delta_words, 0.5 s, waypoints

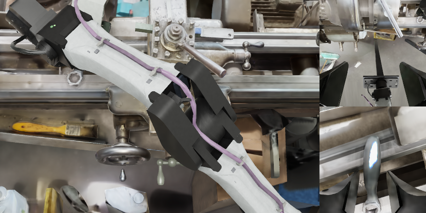R -93 813 397, 18 81 56, 96 0 -30, 47. L -328 500 269, 0 87 49, 100 -1 2, 87. Camera 817, 7 94 33, 100 -8 0

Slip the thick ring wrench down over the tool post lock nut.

R right 1 down 1 away 1 tipaway 0 close 47 L right 0
